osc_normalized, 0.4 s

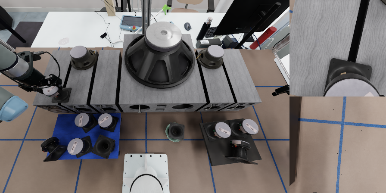R 443 -808 186, 0 -3 -100, 7 -100 3, 88. L 433 480 273, 1 0 -100, 27 -96 0, 87. Camera 165 11 811, 39 -1 -92, -1 -100 1

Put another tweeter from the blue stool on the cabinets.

[0.000, 0.000, 0.000, 0.000, 0.000, 0.000, -1.00, -0.081, -0.080, 0.396, 0.004, 0.003, -0.131, -1.00]
